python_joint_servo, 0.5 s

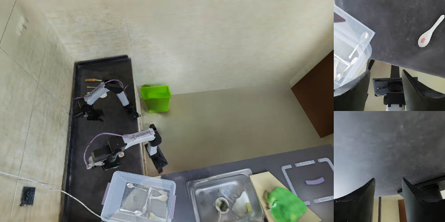R joints -1 93 70 -70 0 31, 241 -215 87, -5 0 -100, -53 -85 3, 40. L joints -1 82 107 -89 -1 4, 257 230 295, 45 1 -89, -8 -99 -6, 48. Camera 81 564 1363, -23 -40 -89, -87 49 0
right.servo_j([-0.011, 1.626, 1.220, -1.218, 0.004, 0.544])
right.gripper.move(0.040)
left.servo_j([-0.024, 1.425, 1.873, -1.546, -0.023, 0.077])
left.gripper.move(0.048)

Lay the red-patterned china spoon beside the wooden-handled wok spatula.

right.servo_j([0.261, 1.692, 1.322, -1.225, 0.002, 0.838])
left.servo_j([-0.014, 1.420, 1.899, -1.559, 0.000, 0.085])
